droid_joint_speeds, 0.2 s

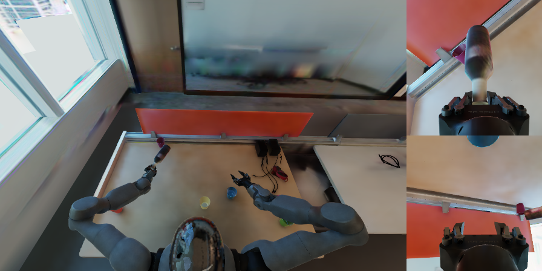R joints -99 -34 28 125 -77 -20 -12, 518 -245 287, 80 37 -47, -42 91 1, 61. L joints -15 -27 90 -91 -69 11 -27, 663 374 126, 84 3 -54, -31 -79 -54, 29. Camera -58 -3 1307, 67 -1 -74, 1 -100 3

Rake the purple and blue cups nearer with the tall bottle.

[0.00, 0.00, 0.00, 0.00, 0.00, 0.00, 0.00, 0.39, 0.02, -0.10, -0.08, 0.53, -0.30, 0.09, 0.11, 1.00]
